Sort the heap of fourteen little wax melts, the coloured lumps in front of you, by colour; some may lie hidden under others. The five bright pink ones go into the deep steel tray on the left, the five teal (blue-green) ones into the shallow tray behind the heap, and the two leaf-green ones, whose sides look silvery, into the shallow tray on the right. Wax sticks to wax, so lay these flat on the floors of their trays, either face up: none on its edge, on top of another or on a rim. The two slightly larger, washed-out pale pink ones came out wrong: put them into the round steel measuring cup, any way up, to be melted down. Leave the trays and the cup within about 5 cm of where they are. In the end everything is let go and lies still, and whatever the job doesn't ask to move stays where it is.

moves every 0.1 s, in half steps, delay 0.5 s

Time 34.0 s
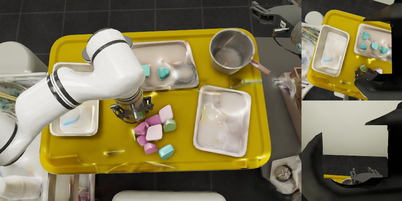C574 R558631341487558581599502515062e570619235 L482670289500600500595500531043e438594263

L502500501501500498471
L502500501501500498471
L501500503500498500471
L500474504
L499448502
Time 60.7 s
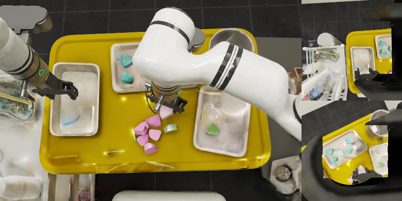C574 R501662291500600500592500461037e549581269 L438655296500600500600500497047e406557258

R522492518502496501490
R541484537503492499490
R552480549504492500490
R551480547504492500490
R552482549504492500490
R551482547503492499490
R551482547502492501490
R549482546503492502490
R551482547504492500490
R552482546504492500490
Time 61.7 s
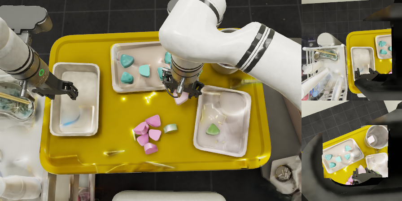C574 R512658300500600503595501469037e556578270 L438655296500600500600500497047e406557258

R549480546504492500490
R549482546504492500490
R548482548504492500490
R548480548504492500490
R547490545504492500490
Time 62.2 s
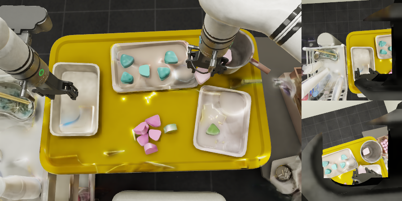C574 R525653312500600505598501478037e562574271 L438655296500600500600500497047e406557258

R544500543504492500490
R524532526503494499490
R505558510
R497572498
R504568498
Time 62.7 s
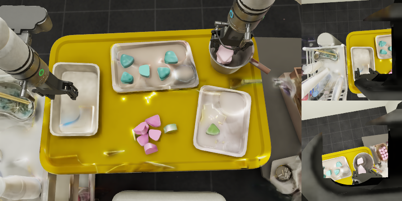C574 R538649324499600509599502487037e565570271 L438655296500600500600500497047e406557258

R499554497
R499544497
R500522500500498500514
R500508500500498500507
hold
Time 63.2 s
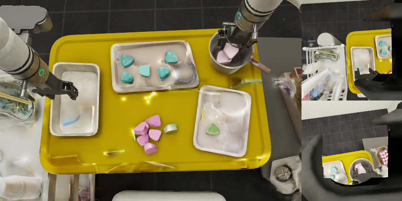C574 R542660328499599510600502490037e562573271 L438655296500600500600500497047e406557258

hold
hold
hold
R500468500
R500436500
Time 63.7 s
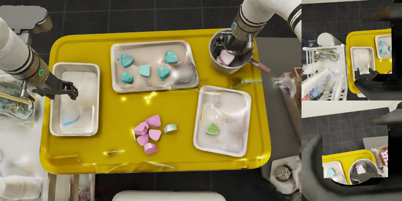C574 R542667328499599510600502491045e560576271 L438655296500600500600500497047e406557258

R505422503
R503422502
R502452501
R501484503
hold
hold
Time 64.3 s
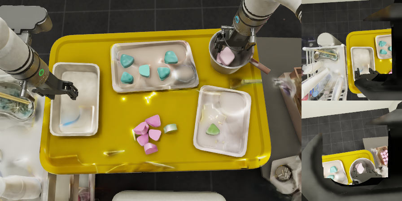C574 R542659328499600510600502491044e562573271 L438655296500600500600500497047e406557258

hold
hold
L517504503501502498500e507504507
L561514504501508498500e530514523
L616526503499516497500e564526544
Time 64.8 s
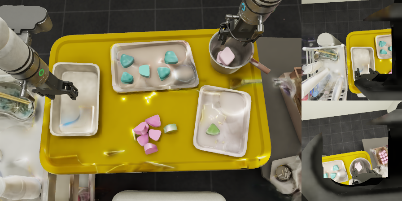C574 R542651328499599510600502491044e564569272 L438655296500600500600500497047e406557259

L662536492499522494500e597536557
L683540474499526497500e618538553
L683540455500530500500e631538543
L659538443502528501500e624532527
L622532443501524503500e602524513
L573520461499516502500e566516503
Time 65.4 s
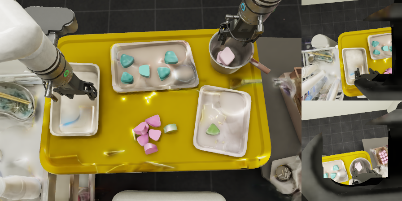C574 R542651328499599510600502491044e564569272 L453658297501600500600499491047e415561264

L529508483500506500500e528506501
L504502498
hold
hold
hold
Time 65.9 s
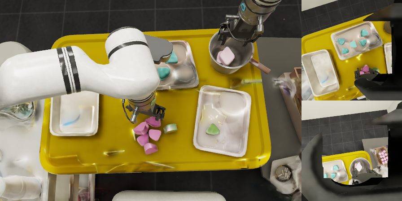C574 R542651328499599510600502491044e564569272 L491667286501600500596499471047e441568272

hold
hold
hold
L497502505500488500507
L496502510500474500507
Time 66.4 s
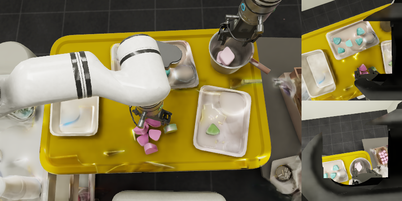C574 R542651328499599510600502491044e564569272 L493668285500600500595499469047e444569272

L496506510499468502505
L497510505499466502500
L498512499500466500500
L498512499500466500500
L498516499498478499500
L500520500498488499500
L500522500500492500500
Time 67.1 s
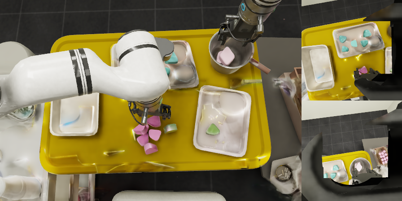C574 R542651328499599510600502491044e564569272 L492668287500600500599500488054e444569272

L502522497
L500514496497500501460
L499506497497500501460
L500502496500500500460
L501502494500500500478
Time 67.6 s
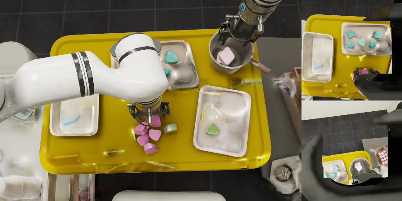C574 R542651328499599510600502491044e564569272 L491672288500600501599500510054e444571272

L501502498500500500493
hold
hold
hold
L501474498
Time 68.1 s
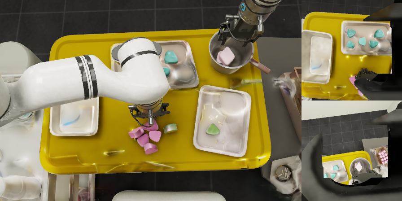C574 R542651328499599510600502491044e564569272 L492674287500600500599500511004e445573272

L501448498
L499436506
L494436506
L496462502
L498486503
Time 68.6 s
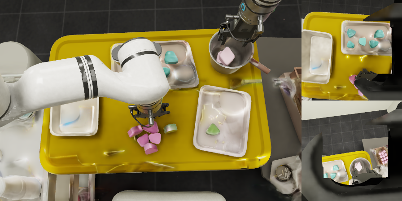C574 R542651328499599510600502491044e564569272 L492673287500600500599500511000e445572272

hold
hold
hold
L509502496489492495538
L520504491480482490538
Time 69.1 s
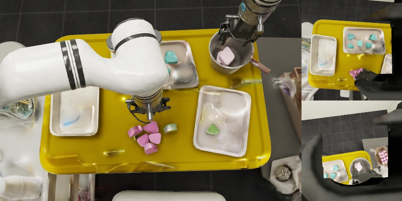C574 R542651328499599510600502491044e564569272 L492661287500600500599500510000e443565272

L525508482476480490529
L527508479475480492510
L525508482476482493500
L522508483481486493500
L518506485484488495500
L511504490492494498500
L510502492492494498500
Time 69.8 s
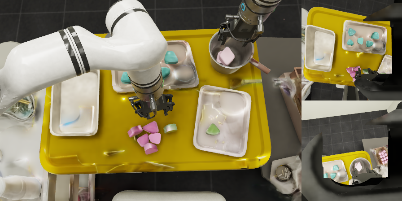C574 R542651328499599510600502491044e564569272 L496662286507599488597496522037e445568272

L514502492488492497500
L515504491485490498500
L518504485486492496500
L511504490492496498500
L504502493
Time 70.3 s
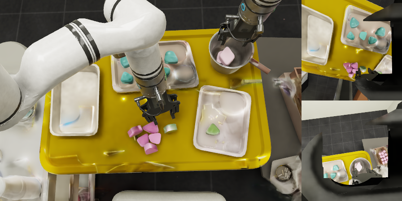C574 R542651328499599510600502491044e564569272 L500663284513596476594495534038e449572271

L502500497
hold
hold
hold
hold
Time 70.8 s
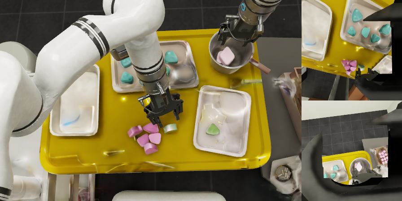C574 R542651328499599510600502491044e564569272 L502664282517593468591497540038e455575270

L504520490
L508540484
L508540484
L506530487500502500500
L502526492
L504524493
L502514497502500501463
L501506498502500501462
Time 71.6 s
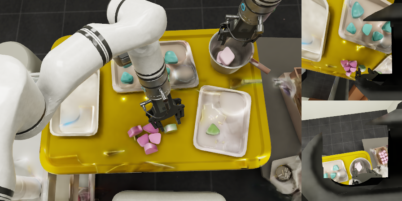C574 R542651328499599510600502491044e564569272 L503668280518593468592497540038e455577270

L499504502500500500469
L498504503500500500470
L499504502502500501470
L499480502
L498454503
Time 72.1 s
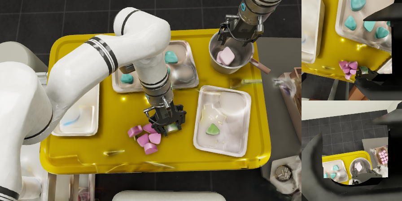C574 R542651328499599510600502491044e564569272 L504673278517593468592497539032e456580269

L496438507
L497438505
L498464503
L500488504
hold
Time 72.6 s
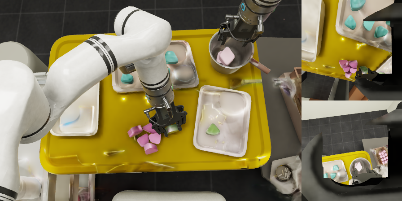C574 R542651328499599510600502491044e564569272 L505670278517593468592497539032e455579269

hold
hold
hold
L511502505510510492490
L523504509521520485490
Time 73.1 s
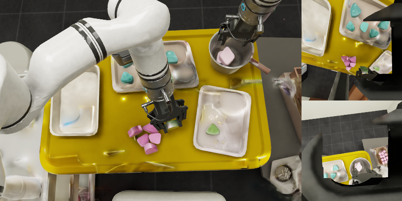C574 R542651328499599510600502491044e564569272 L504661278517593468592496539032e451573271

L524506515527522483490
L522506518527522483490
L525506517527522483490
L525506517528522484490
L526504516528522484490
L526504516529522487490
L526506516529522487490
L527504514529524487490
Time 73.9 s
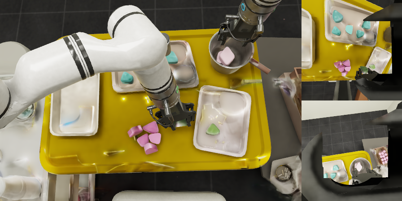C574 R542651328499599510600502491044e564569272 L510662280525595482596479519032e444573271

L524504515531524488490
L528502515532522489490
L528504512531522491490
L530502512531524491490
L531504507530522493490
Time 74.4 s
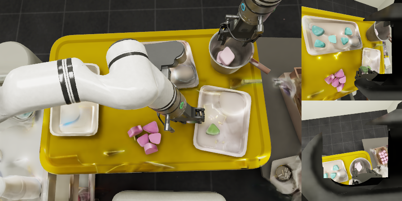C574 R542651328499599510600502491044e564569272 L517664283535594500593466491031e439574271

L531504507532522494490
L532504505534524495490
L531504507534522495490
L532504505533522497490
L530504504532520498490
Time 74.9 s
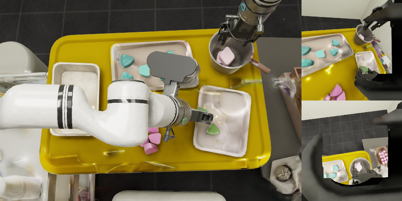C574 R542651328499599510600502491044e564569272 L524665287543588518586465463031e437577270

L531506503533520499490
L531508503533520499490
L528512503533518499490e504564467
L525514506535516500490e498574457
L520526498517508499490
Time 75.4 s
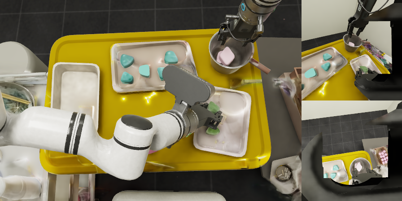C574 R542651328499599510600502491044e564569272 L531666290551578535575478438031e438585268

L517532496
L509518496
L505506491499500497514
L504500493500498496511
L505500496501500498509e505492508
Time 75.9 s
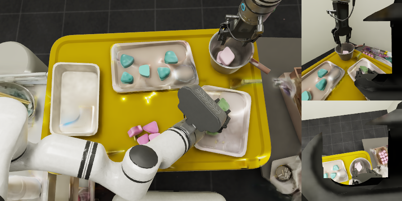C574 R542651328499599510600502491044e564569272 L537669292557567548564500423031e439598261

L503502495e508480521
L500496504
hold
L504474493e502482515
L502444497e502464532
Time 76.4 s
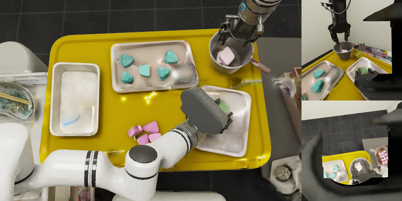C574 R542651328499599510600502491044e564569272 L538672292558567547564499423041e438607254

L499458506
L493490507
L494502501
hold
hold
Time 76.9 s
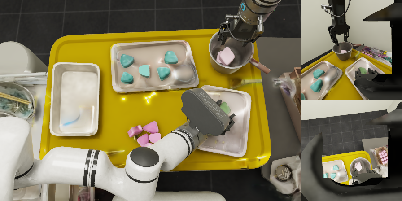C574 R542651328499599510600502491044e564569272 L539668291558566547564499423041e439605256

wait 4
L473500495493504507492
L448500489487508518492
L434496497486510522495
L432496496485510521500
L432494496483510520500
L435494495483512520500
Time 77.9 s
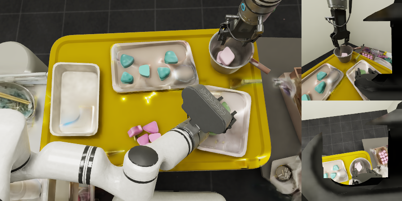C574 R542651328499599510600502491044e564569272 L538665291558567547563500422040e438600259

L438492495483512520500
L436492494483510520500
L438492495482510517500
L438494495482512517500
L436494494481510516500
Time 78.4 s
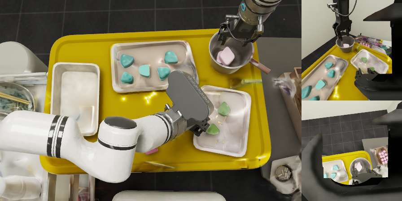C574 R542651328499599510600502491044e564569272 L521666287547583530555499416034e432583267

L438494490481510516500
L438494490481510516500
L439494488479510515500
L441496490480510514500
L452498490484508511500
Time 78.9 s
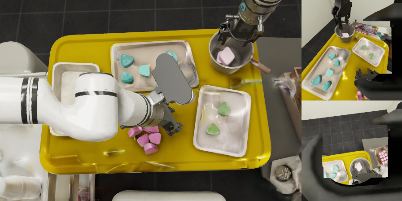C574 R542651328499599510600502491044e564569272 L505665284534594510543494410034e428567270

L461498490488506509500
L483498494492504505500
L487498494493504503500
L484498495493504503500
L483500497492502505500
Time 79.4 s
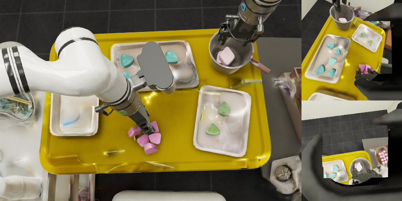C574 R542651328499599510600502491044e564569272 L489664281520597490535483408034e426564270

L486500496493504503500
L490500494494504501500
L489500495494502501500
L489500495495502504500
L493500496496502502500
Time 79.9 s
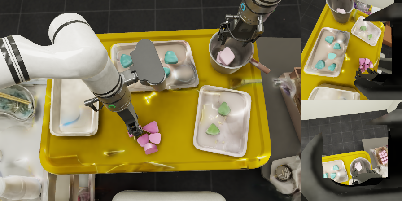C574 R542651328499599510600502491044e564569272 L482663280515597482532479408034e427564270

hold
hold
hold
hold
L502510497
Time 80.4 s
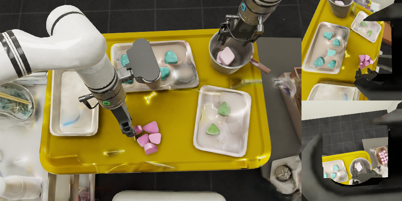C574 R542651328499599510600502491044e564569272 L478663279512597478530475408034e427565270

L503520495
L502524497
L502520497
L502518497
L502520497
L501512498500500500467
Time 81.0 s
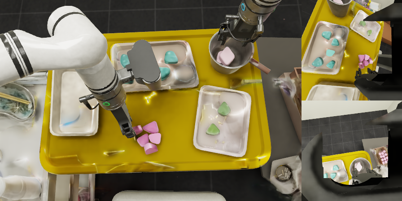C574 R542651328499599510600502491044e564569272 L478664278512597477529474408034e428566270

L502504501500500500467
L501500503500500500480
L502500501500502500485
L502500501500500500485
L502500501502500501485
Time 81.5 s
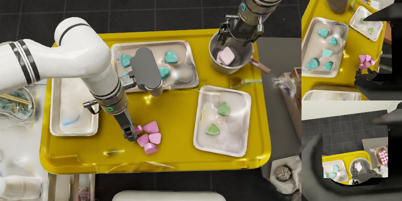C574 R542651328499599510600502491044e564569272 L479669277512597477529474408028e428569270

L499476502
L499450502
L498436503
L496438502
L498464503
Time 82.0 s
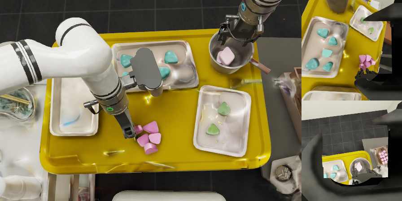C574 R542651328499599510600502491044e564569272 L479669277511597476530474408017e428569270

L496488502
hold
hold
hold
L482488510509498508490
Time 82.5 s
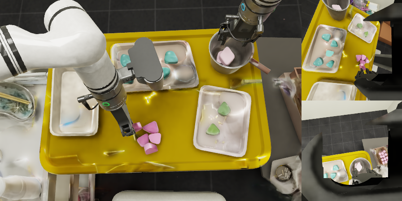C574 R542651328499599510600502491044e564569272 L479658277511597477529475408017e427562270

L466476521518496516490
L459484533526496518490
L457500535531494519490
L459506533532494520490
L460506534532496520490
L461506533532498520490
L462506531531498519490
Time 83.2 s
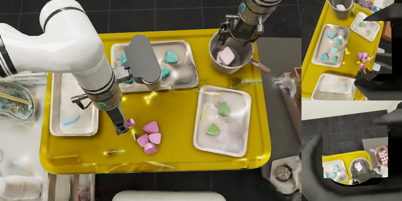C574 R542651328499599510600502491044e564569272 L475655279504599485533484407017e426558269

L465508530531498519490
L463508529532498520490
L465508526531500519490e522548511
L465508526531498519490e518566509
L460512523531496519490
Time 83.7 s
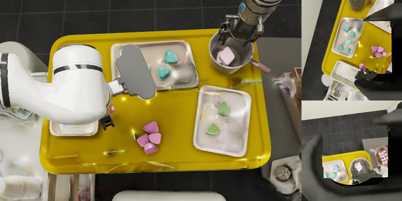C574 R542651328499599510600502491044e564569272 L463656287486598513540518410017e428553269

L464512520529498518490
L468510522529498518490
L468510522531498519490e519586493
L469516523532500517490e509600485
L466524514531496514490
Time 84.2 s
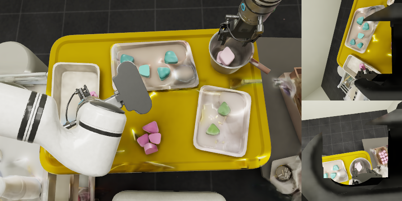C574 R542651328499599510600502491044e564569272 L452658294468586539538550422017e435561271

L477534511523498512490
L486546508516500508490e479602454
L493546500507500504490e478576459
L499540494
L504522498499500497514
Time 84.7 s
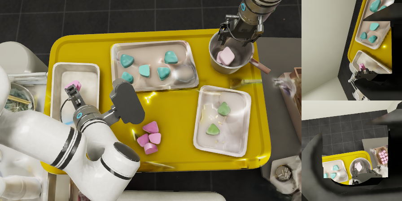C574 R542651328499599510600502491044e564569272 L441660301453565560530576442017e440578270

L504508498499500497507
hold
hold
hold
hold
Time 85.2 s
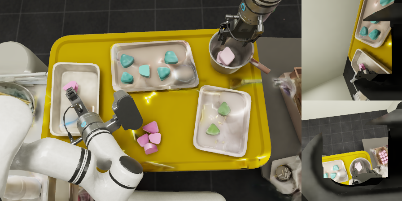C574 R542651328499599510600502491044e564569272 L438669303449556566526583450017e438596263

L506496494
L510490487
L513486482e501514491
L515486483e502516489
L507478488499500502508
L503466495499502502507
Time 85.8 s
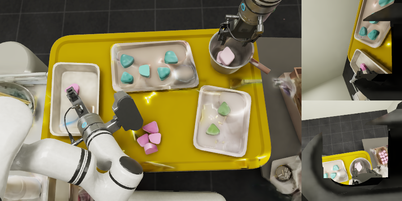C574 R542651328499599510600502491044e564569272 L438670303450556566527582450023e438596262

L499476502502500501505
L496490502
hold
hold
hold
